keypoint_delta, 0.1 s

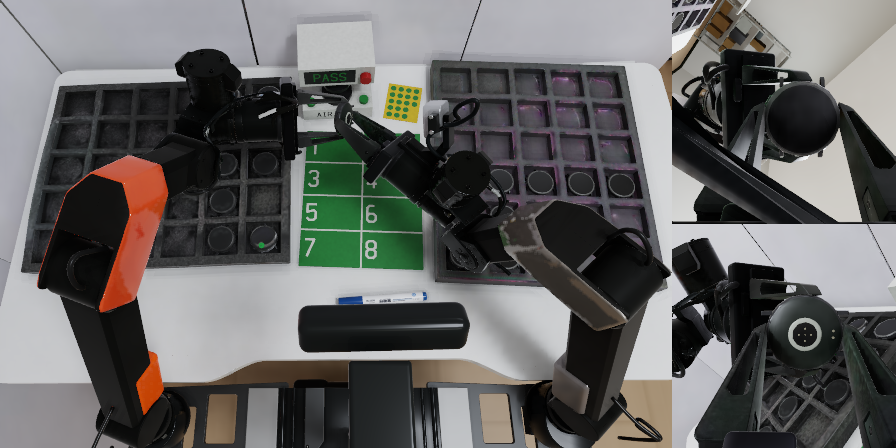R 9 581 371, -76 -16 63, 43 61 67, 46. L -4 583 380, 99 10 9, 1 -73 68, 46. Camera 790, -1 94 35, 100 2 0

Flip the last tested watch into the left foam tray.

R501500500498493495507506508 L501500499499509491499491507
